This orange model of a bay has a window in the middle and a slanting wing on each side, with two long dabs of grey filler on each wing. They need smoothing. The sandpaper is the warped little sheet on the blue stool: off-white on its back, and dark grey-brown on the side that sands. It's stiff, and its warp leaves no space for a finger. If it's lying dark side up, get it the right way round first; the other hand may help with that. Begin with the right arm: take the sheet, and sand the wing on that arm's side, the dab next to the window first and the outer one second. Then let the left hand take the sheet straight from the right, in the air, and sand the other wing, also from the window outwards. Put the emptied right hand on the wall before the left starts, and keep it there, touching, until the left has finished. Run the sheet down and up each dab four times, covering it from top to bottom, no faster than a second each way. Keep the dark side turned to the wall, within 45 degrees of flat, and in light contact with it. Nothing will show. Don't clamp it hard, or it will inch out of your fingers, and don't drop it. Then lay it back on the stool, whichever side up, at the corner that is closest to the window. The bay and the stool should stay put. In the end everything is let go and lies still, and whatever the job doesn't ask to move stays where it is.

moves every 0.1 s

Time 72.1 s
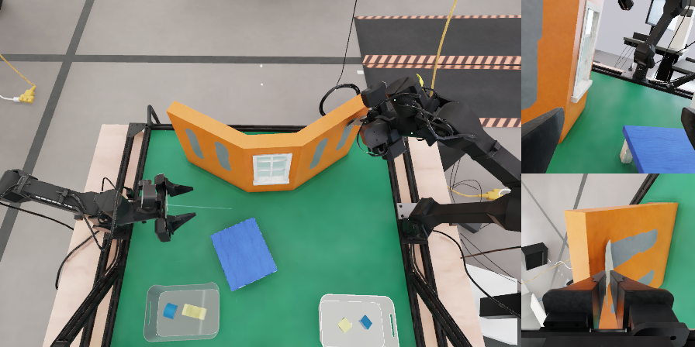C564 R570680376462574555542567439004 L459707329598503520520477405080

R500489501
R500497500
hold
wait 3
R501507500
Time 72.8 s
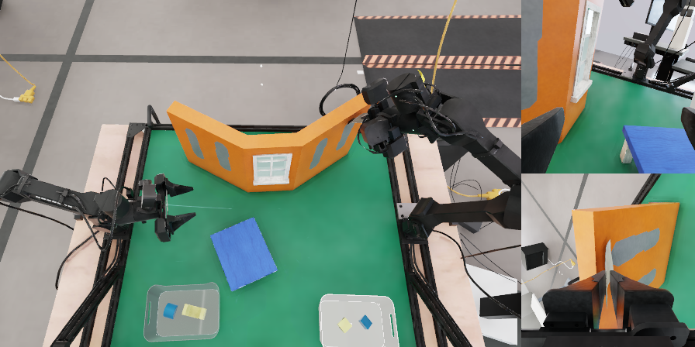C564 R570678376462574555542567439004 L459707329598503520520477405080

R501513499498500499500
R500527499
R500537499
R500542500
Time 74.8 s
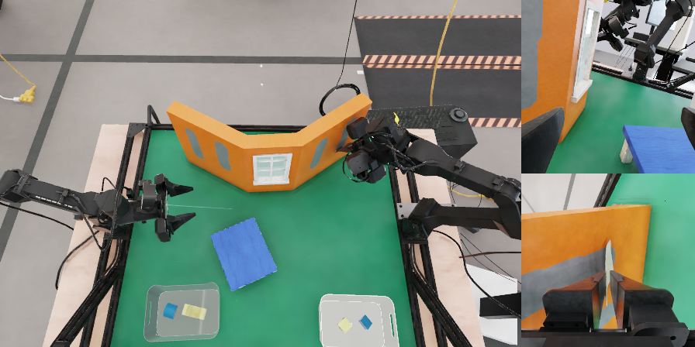C564 R571714376462575554543566438004 L459707329598504520520477405080

R501458500
R500458500
R500459500
R501458500
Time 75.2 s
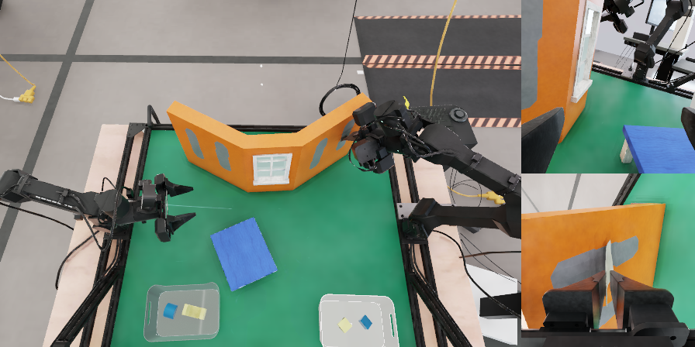C564 R571697376462575554543566439004 L459707329598504520520477405080

R500458500
R500459500
R501460500
R500468500
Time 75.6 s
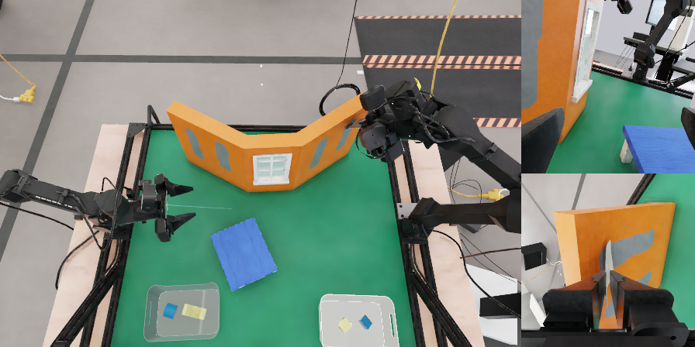C564 R571682376462575554542567439004 L459707329598504520520477405080

R500478500
R500496500499500499500
R501509500498500498500
R500526499
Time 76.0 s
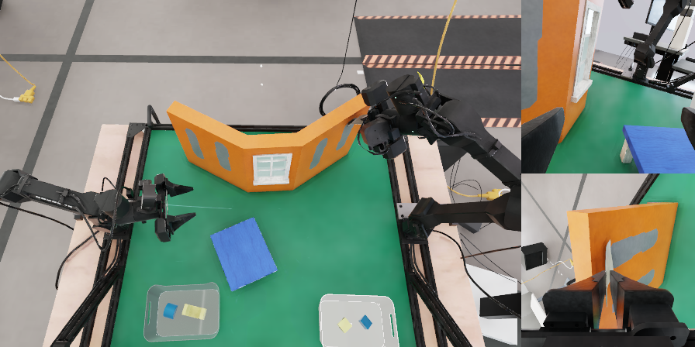C564 R571681376462575554543566438004 L459707329598503520520477405080

R500537499
R499542499
R499541500
R500542500
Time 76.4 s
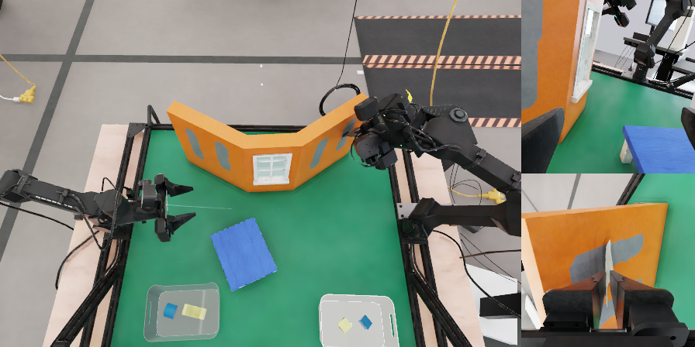C564 R570696376462575554543566438004 L459707329598503520520477405080

R500542500
R500542499
R500542500
R500542500
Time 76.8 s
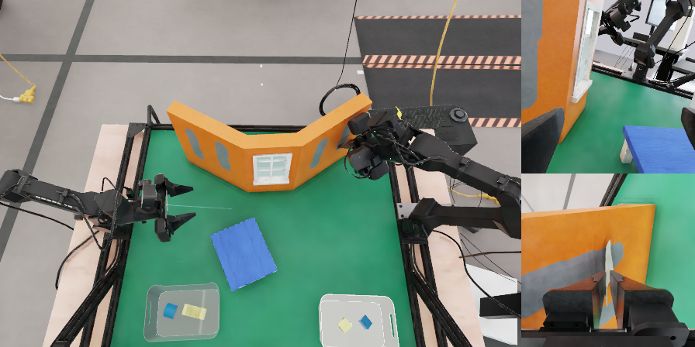C564 R570713376462576554543565438004 L459707329598503520520477405080

R500542499
R500539499
R499536500
R500520501501500500500
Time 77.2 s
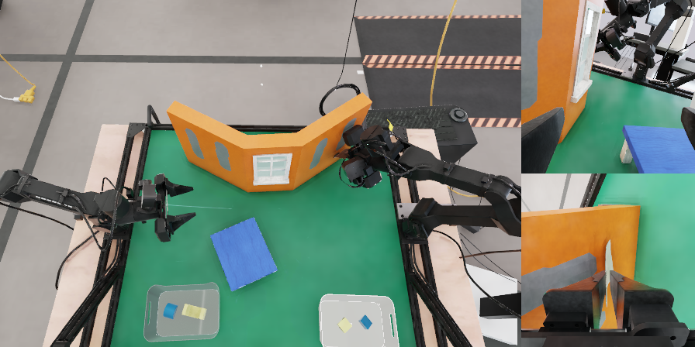C564 R570726376462575554543566438004 L459707329598503520520477405080

R500508501
R500488500501500501500
R501476500501501501500
R500463500
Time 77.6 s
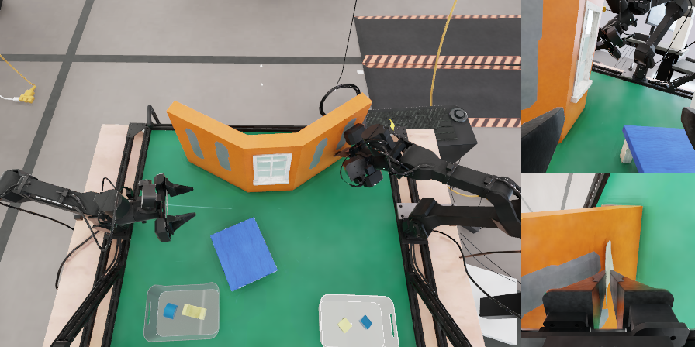C564 R571722376462575554543566438004 L459707329598503520520477405080

R501460500
R500457500
R500457500
R501458500
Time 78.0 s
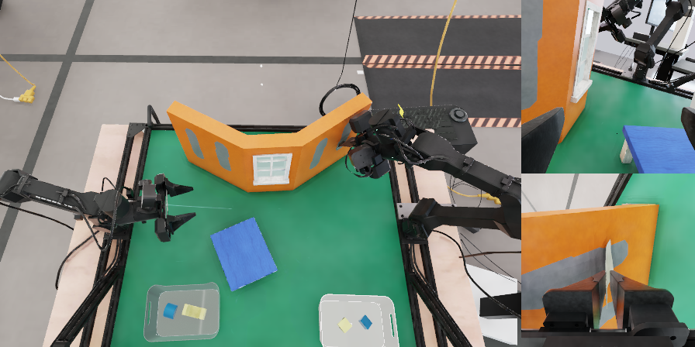C564 R570706376462575555543566439004 L459707329598503520520477405080

R501458500
R500458500
R501459500
R501459500
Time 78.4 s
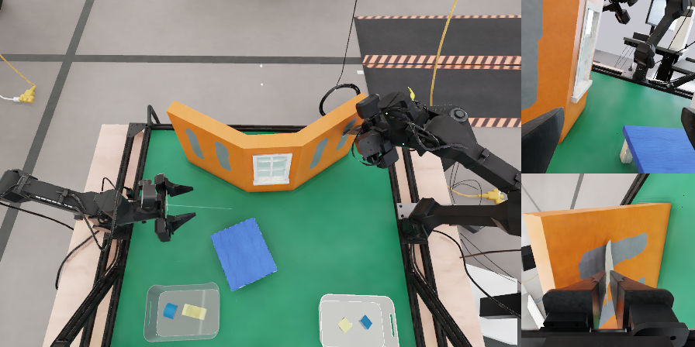C564 R571689376462575555543567439004 L459707329598503520520477405080

R501459500
R500469500
R499479500
R499490500
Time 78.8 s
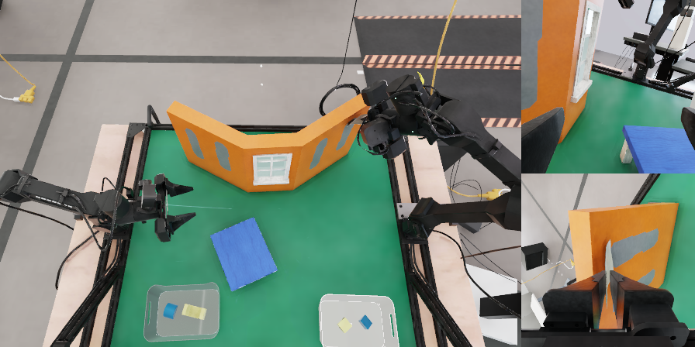C564 R570678376462574555542567439004 L459707329598503520520477405080

R500496500
hold
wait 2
R505499494 L501499499501500501500
R510498488 L501498499503501501500
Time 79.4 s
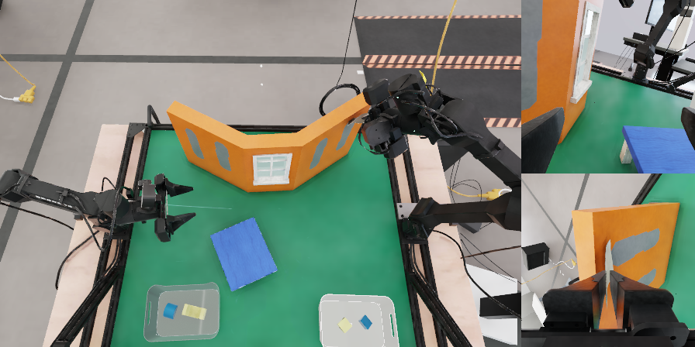C564 R571677375462574555542568439004 L459707329598503520520478405080

R511501485 L503495499506501502494
R509505483 L504494499509501503494
R494504481501496499500 L506490498512502504493
R480501478504492499500 L507491497514503506500
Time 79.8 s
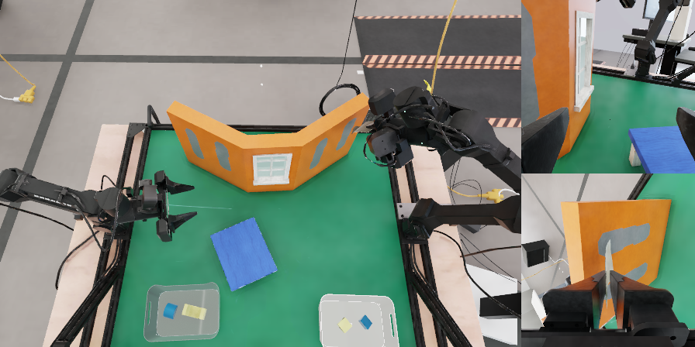C564 R571677368460573555544569442004 L461704329598505518519492402073

R465494466509487502500 L509489496516503506495
R456488456512484505500 L510489496518503507500
R455482443512481509500 L511488496520504507495
R457479436512481512500 L512488496520505507500
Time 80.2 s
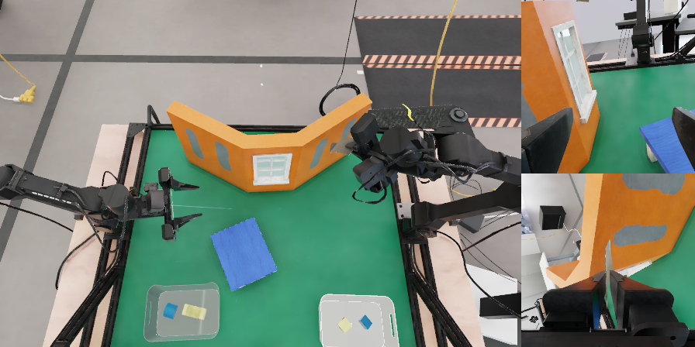C564 R554671349441559554548580465004 L465701327598512515513519403067

R465480437508483513500 L513487495520505507495
R472482443505487514500 L513486496521505507500
R478488463502492513500 L513487496520506506495
R481494479500496511500 L514488496520506506500
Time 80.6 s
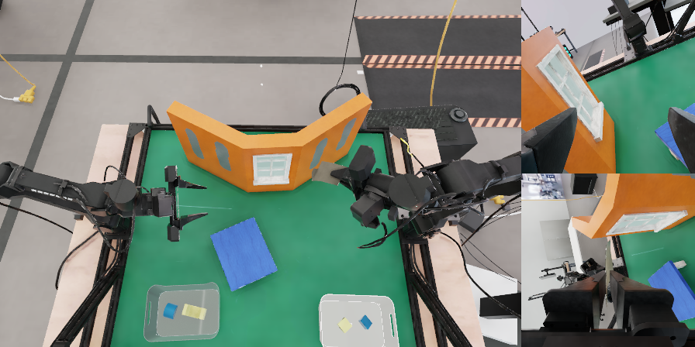C564 R542665330423542547536591477004 L470696326598518511502547412061

R479506489499497507500 L514488495519506506495
R476515489499495506500 L513488495518505505500
R474526489501493504500 L513489497517505505495
R475530488502492504500 L513489497517506505500
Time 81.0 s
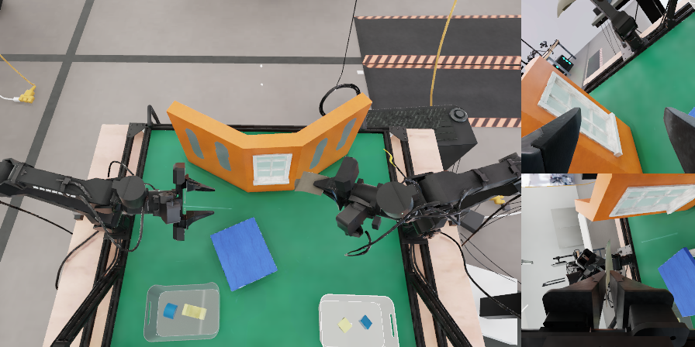C564 R533671326416536541530593480004 L475692324597523509491567426056

R477535487503490504500 L513489496518507505494
R479537487504489505500 L514488495518507505500
R483535489505489505500 L514487496520507505495
R486532490505489506500 L514487496520508505500
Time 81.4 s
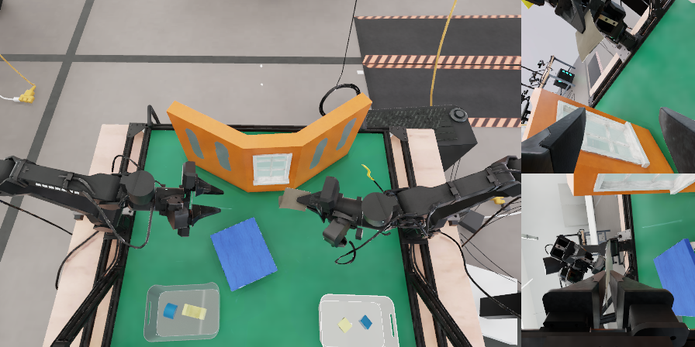C564 R526683322409528531526596488004 L480688322596528506480580444050

R490523491504489508500 L514488496520509505495
R492515492504490510500 L514488495520509505500
R492499493503491512500 L513489495519509505494
R492490493502492513500 L513490495518508505500
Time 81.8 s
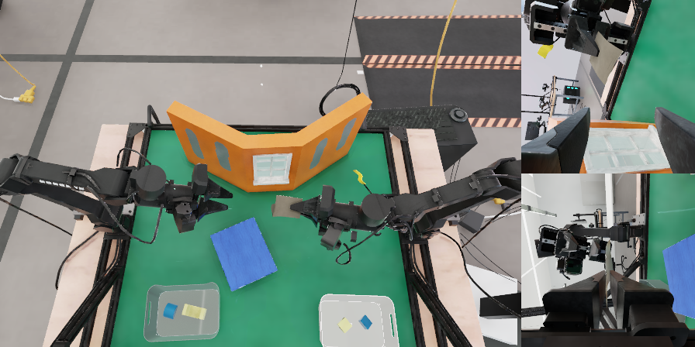C564 R521688319402512519511599495004 L486683320594535501467591474043

R487487495502492513500 L512491496516508504495
R482488495502492512500 L511491497514508503500
R479498498502493509500 L509494497512507503495
R478506499503493506500 L507494497510505502500
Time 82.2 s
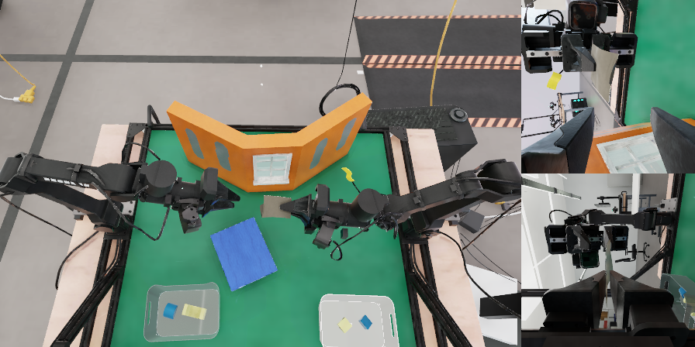C564 R515684317401497510497600498004 L490680319592539499461592493038

R482511501503494503500 L504496499507504501495
R487510501502496502500 L503497500505503501500
R494507500 L502498499
R498503500
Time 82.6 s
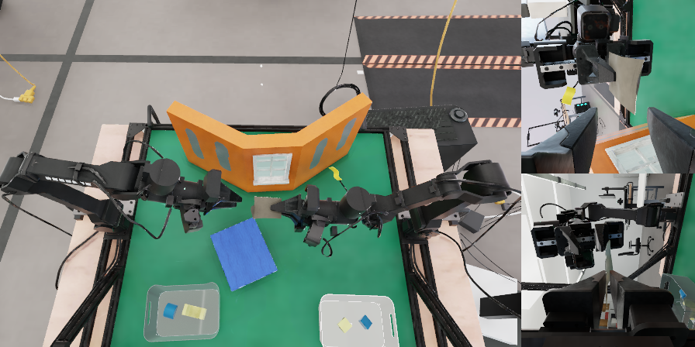C564 R509688318400493504493600500004 L491679319591541498459591502034

hold
hold
R500502499
hold
R500502500
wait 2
L502502500500500498500
L504505500500500497500
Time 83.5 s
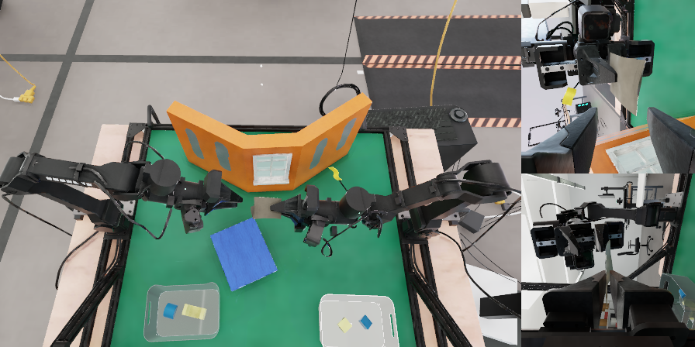C564 R509688318400494504494600500004 L492679319592540498460592502034

L508511499500500495500
L510513499501500492500
L510515498501501490500
L509515499501501489500
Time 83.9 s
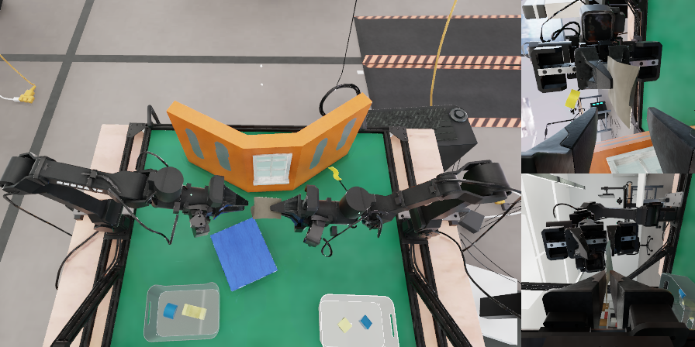C564 R509688318400494504494600500004 L495684319595530498470595502034

L506513500501500488500
L503510500501500487500
L502505500501500487500
L502500499500500488500
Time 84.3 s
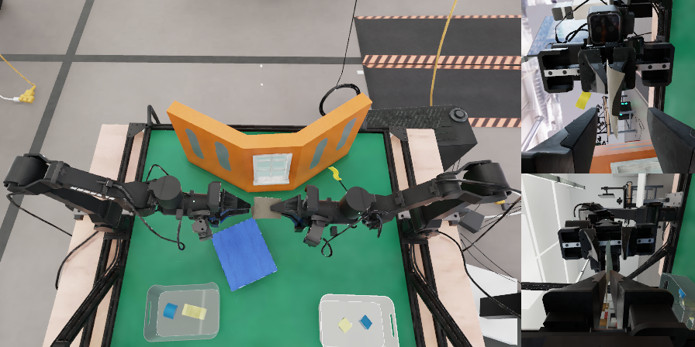C564 R509688318400494504494600500004 L497688318599511497489599504034

L505495500500500490500
L508492500500500491500
L512497500500500494495
L515502500500500496495
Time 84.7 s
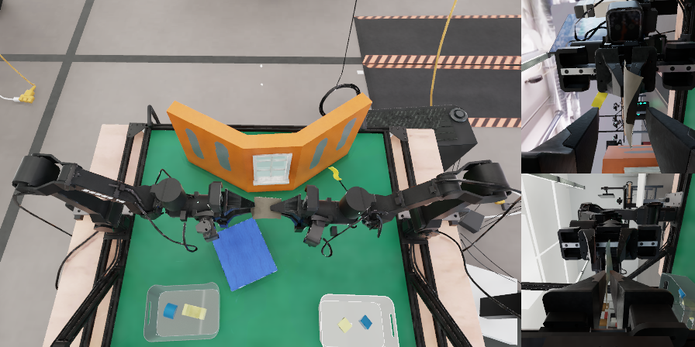C564 R509688318400494504494600500004 L501686318600500498500600503031

L514505500501500498493
L511506499501501499495
L505503499
R500502500
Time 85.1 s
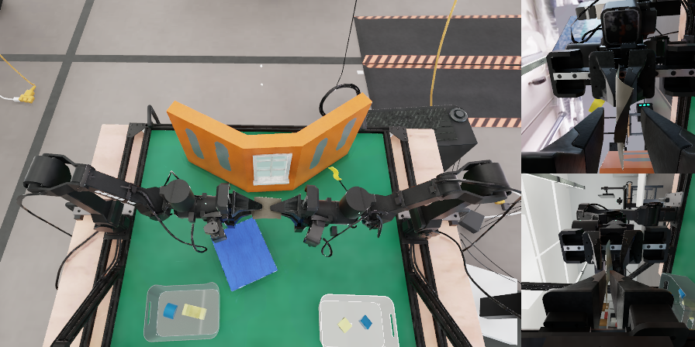C564 R509688318400494504494600500004 L505688318600499497501600504025

L500501500500500500495
L500500500500500500495
L500499499500500500490
L500500499500500500490
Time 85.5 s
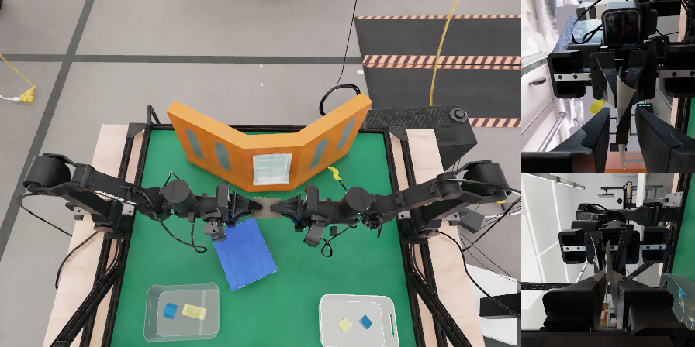C564 R509688318400494504494600500004 L505688318600499496501600504015

L500500501500500500492
L500500500500500500494
L500501500500500500495
L500501500500500500495
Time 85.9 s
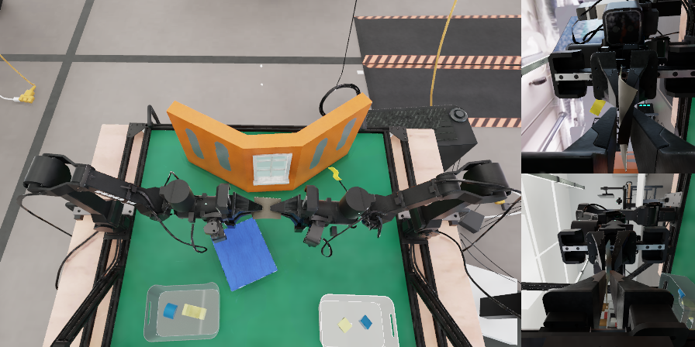C564 R509688318400494504494600500004 L505688318600498496502600504008

L500501501500500500495
L500501500500500500495
L500499500500500500505
hold
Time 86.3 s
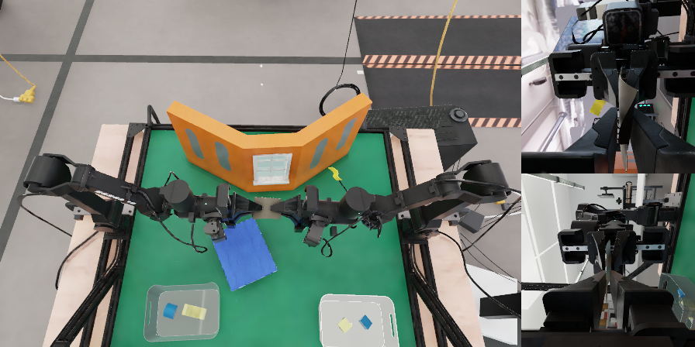C564 R509688318400494504494600500004 L505688318600499496502600504008

hold
hold
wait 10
R500500500500500500522
R500501501500500500522
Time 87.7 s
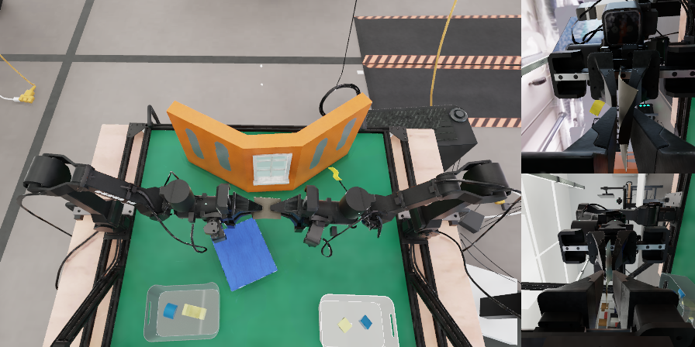C564 R509688318400494504494600500016 L505688318600499496501600504008

R500500500500500500515
hold
hold
hold
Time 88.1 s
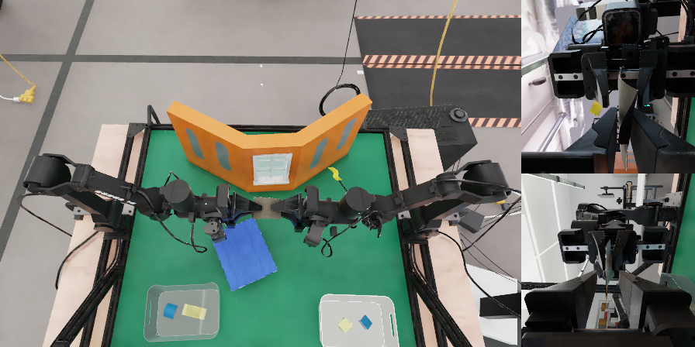C564 R509688318400494504494600500024 L505688318600499496501600504008

hold
R507504499 L495502500
R514507498500499498500 L491502500
R520505499 L486502500
R523501499500500500500 L484500501
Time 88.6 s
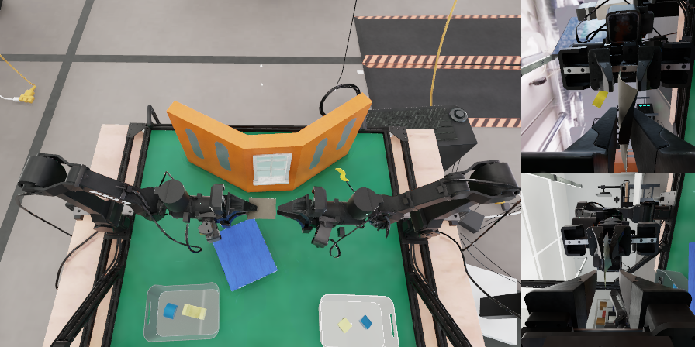C564 R515690317400495503495600500024 L501688318600499496502600504008

R518492503500501502500 L488497501499499501500
R511484505499502502500 L494494502498498501500
R505482512499504499500 L499495504496497504500
R503485517499505495500 L501498506493496507500
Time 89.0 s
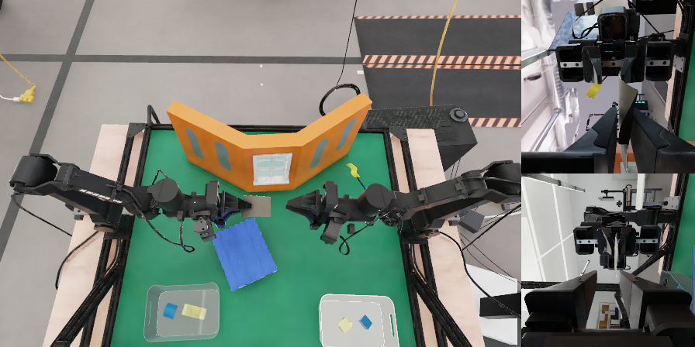C564 R519684320400495507495600500024 L499687319600502499498600500008

R504489524499506491495 L501500509491494512500
R505490528499508489495 L500501511490492514500
R509493531499509487493 L497503513489490516500
R513495533498510485500 L494503515488488516500
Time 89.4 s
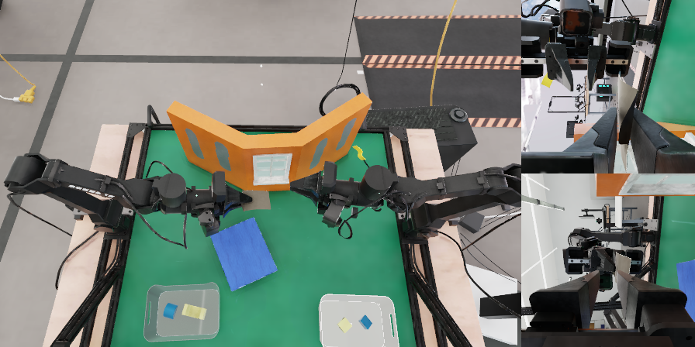C564 R522681332402512518512599498018 L498688324597523510479597485008

R517496534498510484500 L489500517488486516500
R520496532497510484500 L485499517489486516500
R522496531497510484495 L480497517490485515500
R523493530497510486495 L477494516491485514500
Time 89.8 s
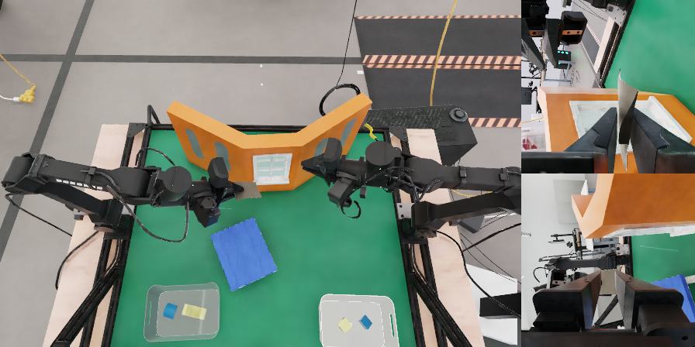C564 R529680343410532529530595492015 L492687330588543521465588468008

R525488530497511486494 L475493517493484513500
R527482531496511486500 L475492517494484512500
R532477531494512486500 L473493519495481513500
R535477530493512486500 L472494521495479514500
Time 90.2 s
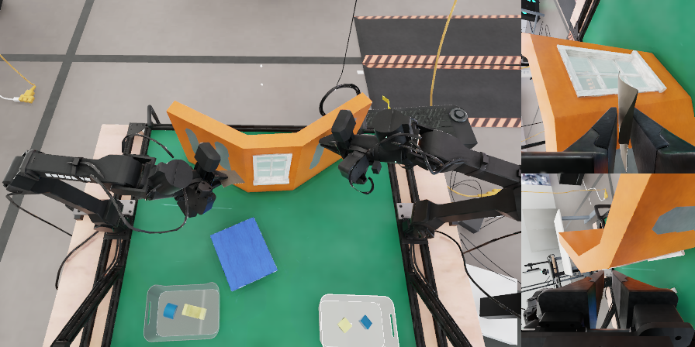C564 R542672357425552541548585478009 L481684338569562539459576450008

R534479527493511487500 L472492521497478514500
R532483525492511488500 L471491521499477514500
R522497523491510490495 L474490518501480512500
R514505523492509492495 L478489517502483510500
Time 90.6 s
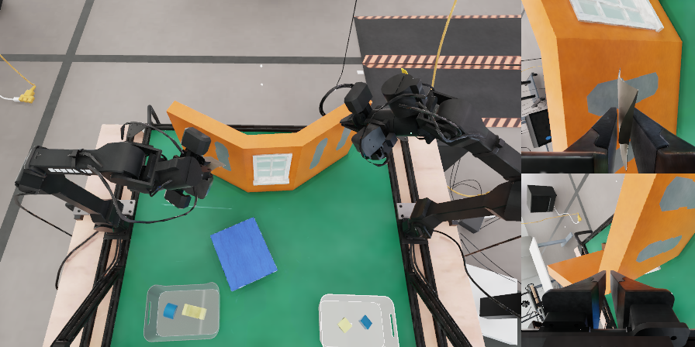C564 R553667366440566544555575463004 L471680345545571554463570439008

R494514529495504496500 L488492512502488507500
R480517535 L494496509502492505500
R482516524 L501498510501496502500
R491510509501500501500 L506499513
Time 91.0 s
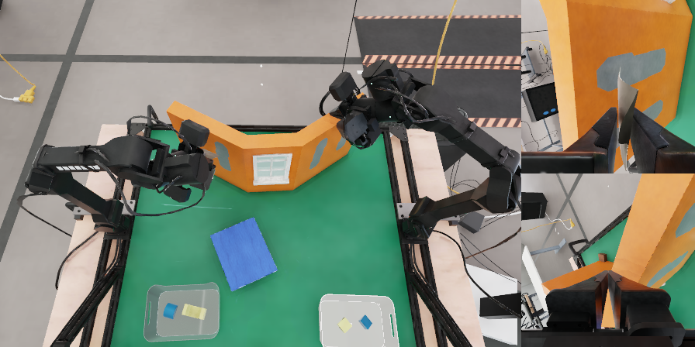C564 R549673378444571543556571458000 L468678349533573560466569436008

R498508501 L507500513
R501509500 L506499512
R502506499 L503500507
R501502499 L502500502
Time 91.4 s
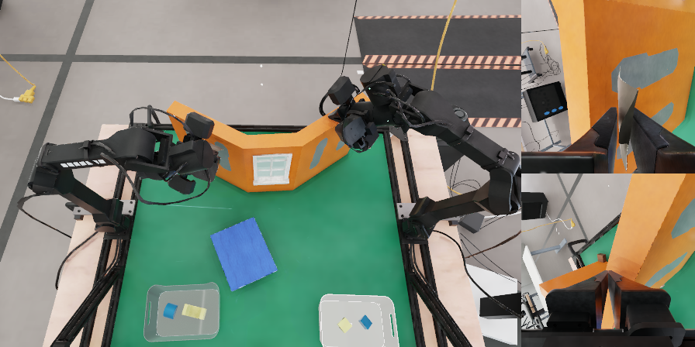C564 R548677378443570543556571458000 L470677354533573560465569436008

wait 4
R500501500
R500502500
R500503500
R500504501
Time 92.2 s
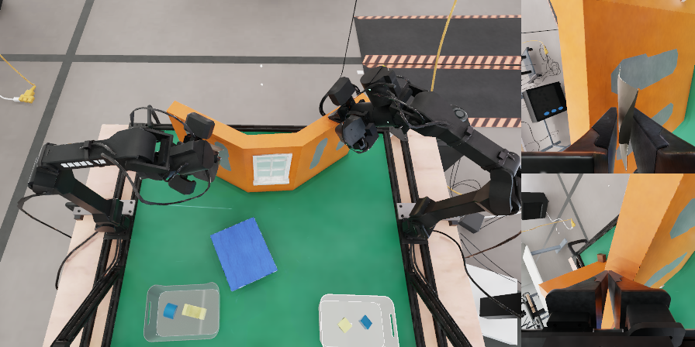C564 R548677377443570543556572458000 L470678354533573560465569436008

R500504500
R500504500
R500504500
R500504500
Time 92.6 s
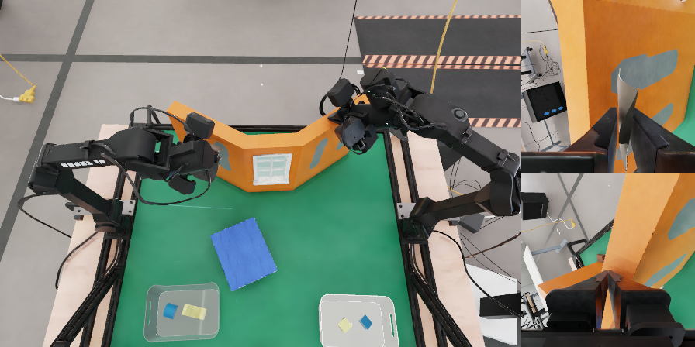C564 R548678378443569544555572458000 L470678354533573560465569436008

R500505500
R500500500
R500500500
hold
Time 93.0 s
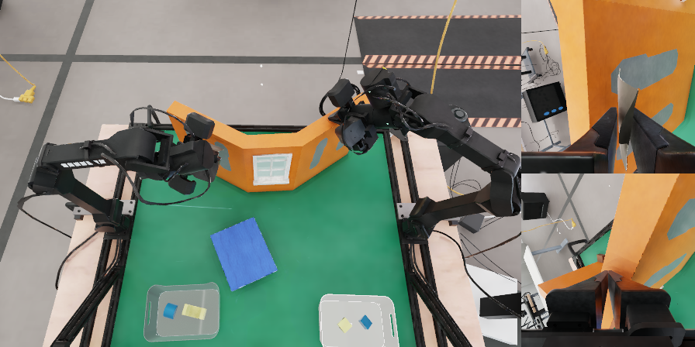C564 R549678377443569544555572458000 L470678354533573560465569436008

hold
R499502500
R500502501
hold
hold
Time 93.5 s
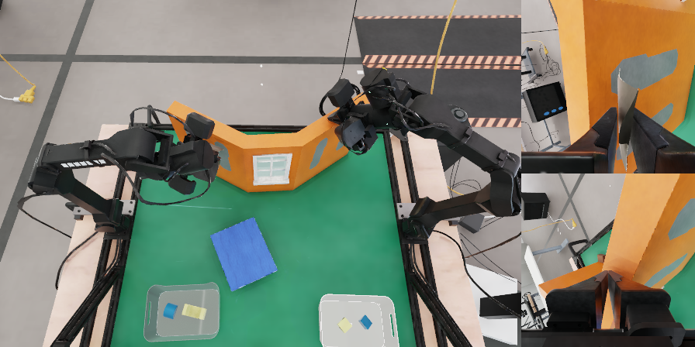C564 R548678378443569544555572458000 L470678354533573560465569436008

hold
R500502500
hold
hold
R500502500
R500502499
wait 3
L501500501
L502500503
L502500504
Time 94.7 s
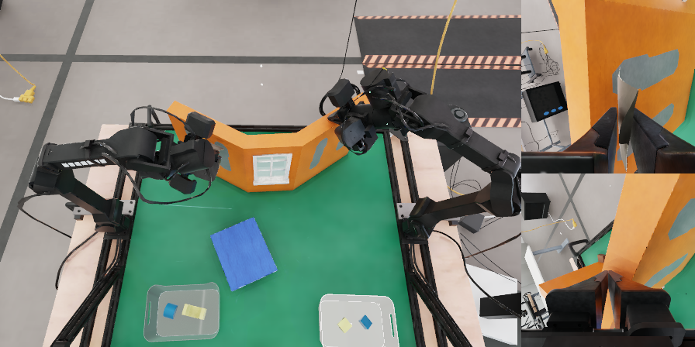C564 R548678378442569544555573458000 L471678355533573560466569436008

L502500504
L502500504
L502500504
L503500504
